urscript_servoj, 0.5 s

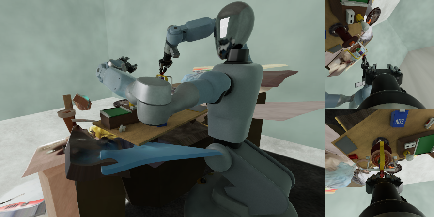R joints -82 -81 83 96 23 -1 -72, 516 -50 920, 58 -26 -77, 41 91 0, 20. L joints -57 -1 75 -103 111 23 -40, 496 219 1008, 50 -86 13, 62 46 63, 51. Camera -327 901 1052, 63 -72 -29, -75 -66 -1
servoj([-1.4359, -1.4083, 1.4515, 1.6742, 0.4097, -0.0120, -1.2537]) # right
rq_move(207) # right
servoj([-0.9980, -0.0220, 1.3054, -1.8020, 1.9449, 0.4072, -0.6956]) # left
rq_move(130) # left

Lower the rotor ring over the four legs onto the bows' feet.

servoj([-1.4362, -1.4100, 1.4511, 1.6780, 0.4065, -0.0154, -1.2529]) # right
rq_move(141) # right
